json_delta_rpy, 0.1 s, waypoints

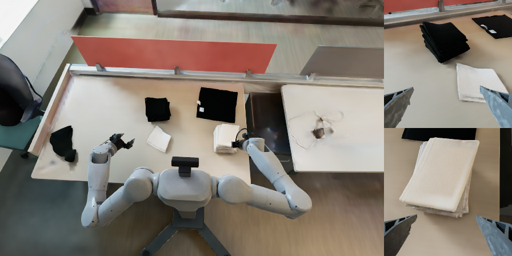R 344 -305 202, 44 19 -88, 11 -98 -15, 70. L 351 405 203, 76 -30 -58, -37 -93 0, 83. Camera -196 -40 1414, 47 3 -88, 6 -100 0

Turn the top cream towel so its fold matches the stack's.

{"right": {"position": {"x": 27.6, "y": 26.1, "z": 0.8}, "rotation": {"roll": -1.6, "pitch": 7.2, "yaw": -4.1}}}
